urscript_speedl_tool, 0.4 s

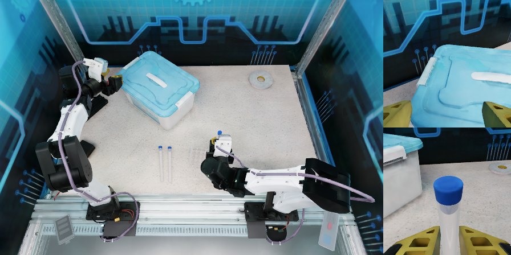R 101 795 404, 1 20 98, 100 2 -1, 13. L -307 683 637, 48 27 84, 87 0 -50, 59. Camera 953, 0 87 50, 100 0 0

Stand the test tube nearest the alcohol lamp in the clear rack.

speedl(in_tool([-0.033, -0.001, 0.008, 0.02, 0.00, 0.01]), a=5) # right
rq_move(255) # right
speedl(in_tool([0.000, 0.000, 0.000, 0.00, 0.00, 0.00]), a=5) # left
rq_move(92) # left
